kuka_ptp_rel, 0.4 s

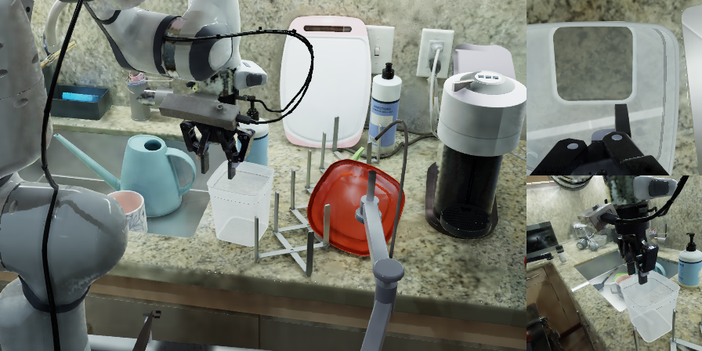R joints -4 -1 -17 -139 -1 138 -4, 447 -166 285, -2 0 -100, 28 96 0, 50. Camera -642 -347 965, 84 8 -53, 9 -100 0

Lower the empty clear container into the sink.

PTP_REL {A1 0.03, A2 1.13, A3 0.03, A4 -0.63, A5 0.37, A6 1.88, A7 0.05}
GRIP(50.1)
